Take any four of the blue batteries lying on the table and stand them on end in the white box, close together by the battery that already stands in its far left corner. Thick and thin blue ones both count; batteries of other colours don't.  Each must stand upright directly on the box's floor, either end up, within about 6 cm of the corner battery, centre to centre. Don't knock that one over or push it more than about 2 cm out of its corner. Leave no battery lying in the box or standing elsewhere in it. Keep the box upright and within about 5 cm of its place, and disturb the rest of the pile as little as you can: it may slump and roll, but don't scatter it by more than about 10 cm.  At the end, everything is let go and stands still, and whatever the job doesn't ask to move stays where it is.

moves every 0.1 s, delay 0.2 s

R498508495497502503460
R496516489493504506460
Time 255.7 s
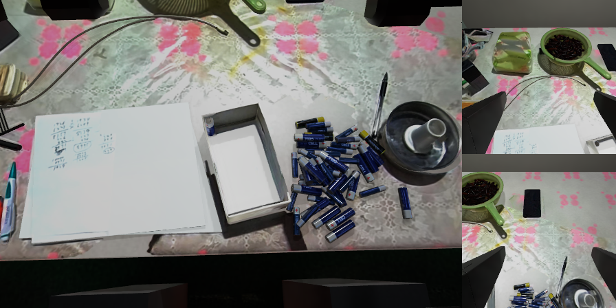C571 R548559318499566575600499503087 L450555316499563578600498503086

R490533477485510512460
R486546468479514516470
R483555462475518517492
R484556460474519515500
R483557459474520511500
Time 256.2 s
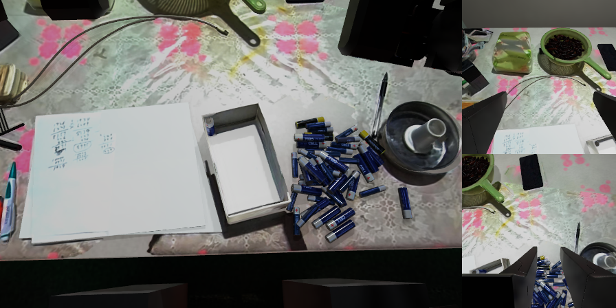C571 R543576306496583555597516481015 L450555316499563578600498503086

R483557460475520509500
R482556460475520505500
R484556460475520501500
R484554461477518497500
R485553463479517494500
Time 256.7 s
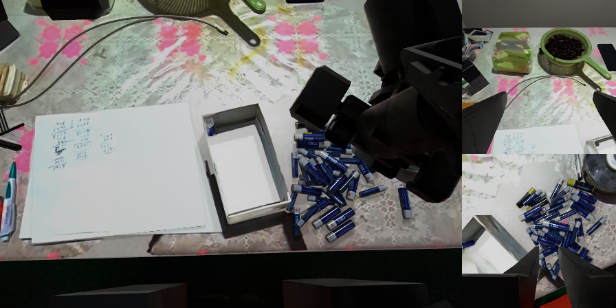C571 R534604285499599515581510442019 L450555316499563578600498502086

R489538473486512494500
R493525483491507495500
R496510493496503498500
R499503498
hold
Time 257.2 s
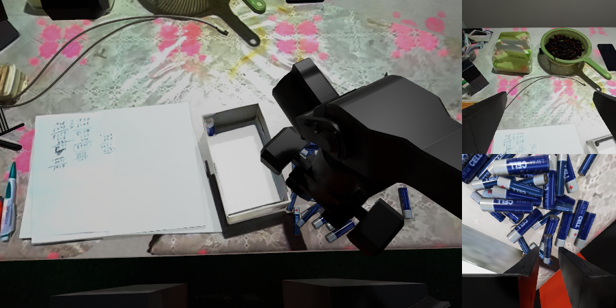C571 R530621273509599492569489429019 L450555316499563578600498502086

hold
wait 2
R500503500
R500506499
R500512499
R500516499
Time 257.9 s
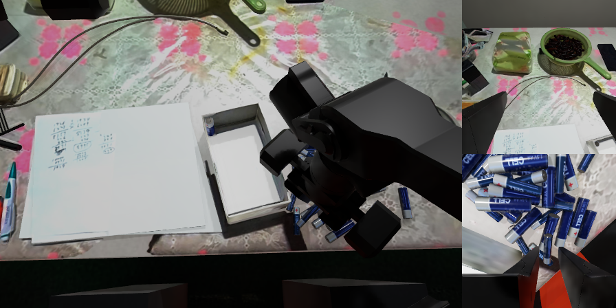C571 R530622273508599492569489428019 L450555316499563578600498502086

R500514499
R501510499
R501506499
R500504499
R500502500500500501495
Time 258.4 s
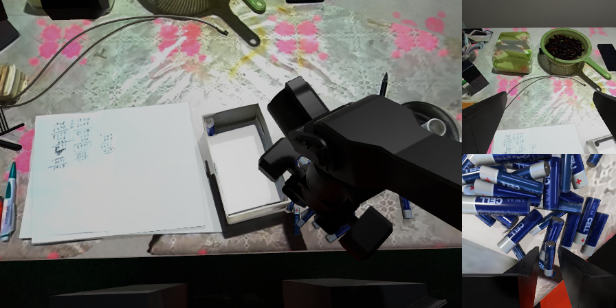C571 R530628272508599492569489428019 L450555316499563578600498502086

R500501500500500501495
R501501500500500500493
R500501500500500500494
R500501500500500500495
R501501500500500500495
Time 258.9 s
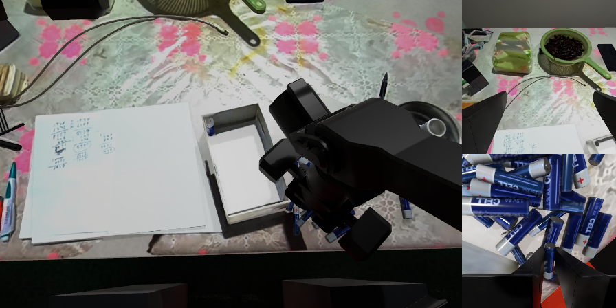C571 R530628272507599492569489428009 L450555316499563578600498502086

R500495499500500500495 L507504497501500496495
R500489499500500500495 L514508494503499493495
R500478502499500500506 L530517487505498484491
R499470505498500501500 L542524481506499476491
R497463516494502508500 L549528478504500471495
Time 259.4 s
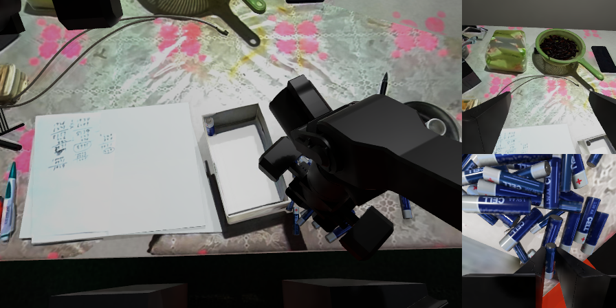C571 R530624273507599493569489428008 L457559314505560580599488503079

R497460527489504513500 L550528477503501470491
R495455537487504520500 L552528476501503469491
R494453542487503524500 L551529477500504468491
R496464532492501520500 L551529477497504468491
R497476521496500514500 L552529476495506468491
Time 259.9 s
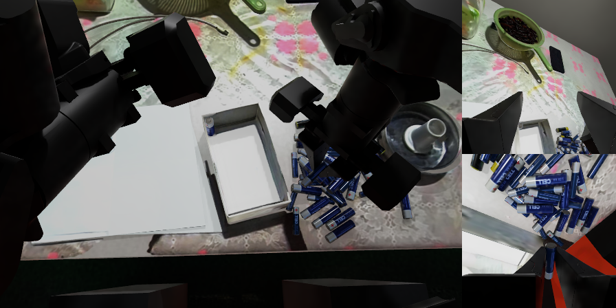C571 R528603287481595476567494426008 L482573302534546582580440501060

R498489510498500506500 L551529476492507468491
R499496504 L550528476490507468491
L550528477487508470491
L548527478486508471495
L534519484490506479491
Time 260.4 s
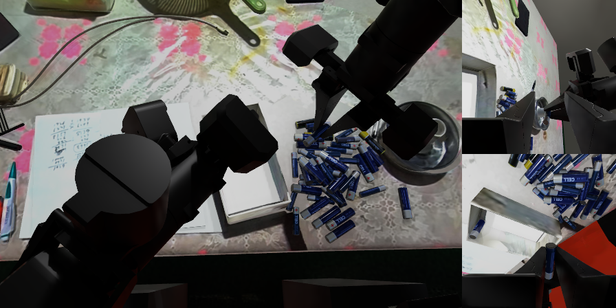C571 R527598293470591472567499426008 L509588289563531571537407507038

L522512488493504487506
L509504496497501494500
L503503498
hold
hold
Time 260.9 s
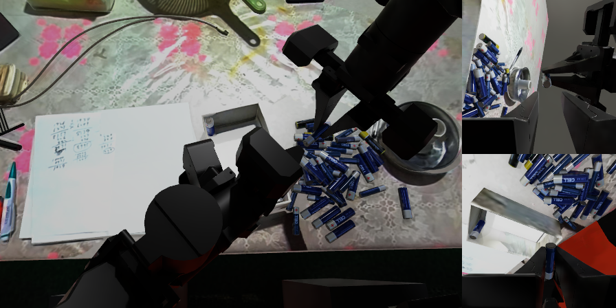C571 R527598293470591472567499426008 L519593284573523564517403517025

hold
hold
L502501503
L505502506501500500500
L510503511502500499500
L514504514
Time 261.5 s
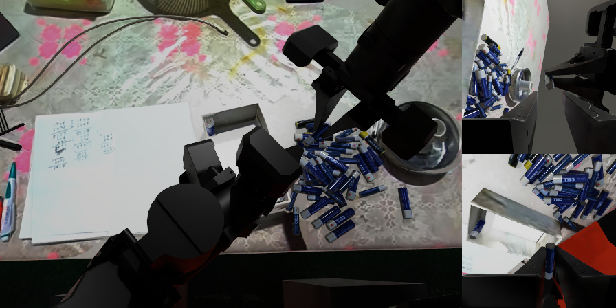C571 R527598293470591472567499426008 L520594285573524564517403517025

L511502511
L508501507
L504500504501500500495
L503500502501500500495
L501499501500500499491
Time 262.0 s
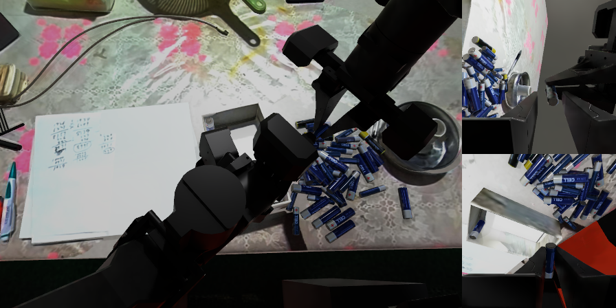C571 R527598293470591472567499426008 L524596290573522565516402515022

L500500501500500499492
L501499500500500500493
L500500500500500500495
R501499500500500500519 L500500500500500500495
R501499500500500500519 L500500500500500500495
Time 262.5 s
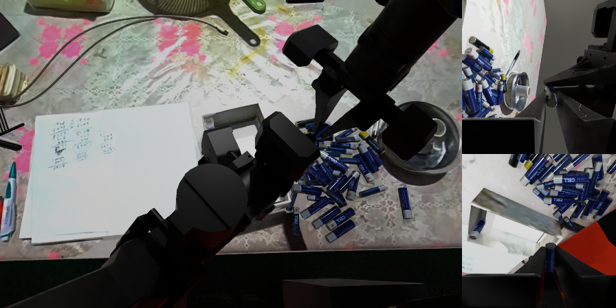C571 R527598293470591472567499426008 L525596290573522565516402515008

R502495502502500500511 L498499498500500500495
R504492503 L495498496500500500495
R510490506505498501500 L491500494499500503506
R515490505507496501500 L488500494498500505500
R525504498512487499500 L484505502495498516500
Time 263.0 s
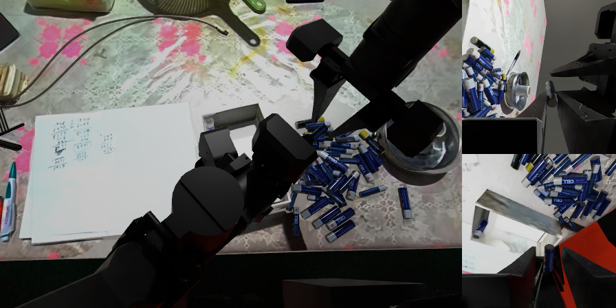C571 R529595294470592474567501426026 L523595289573522565517403515008

R534518490515480497500 L481509510492498526500
R542530486516474495500 L478512514487499533500
R545533484516473493500 L476511516484500535500
R546534481514472491500 L475510517482502534500
R546534482513472490500 L474513517480504534500
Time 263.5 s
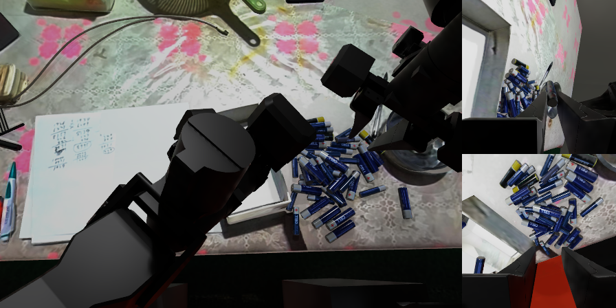C571 R546604289480597488588513455026 L513599293553561558555423531008

R546533483510474489500 L474513517477505531500
R544532483507475489500 L475511516476506529500
R532523487504482491500 L476511515474508525500
R521515492502488494500 L477511514473509522500
R509506498501495497500 L482508511480506515500
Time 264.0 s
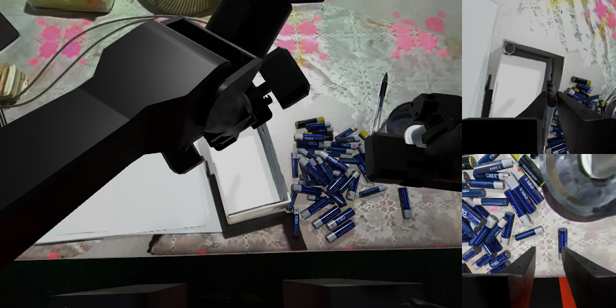C571 R567619280498600499600502499026 L500605301515596522587477544008

R503502498 L489504507487504509500
L496502503494502504500
L498501501
hold
hold
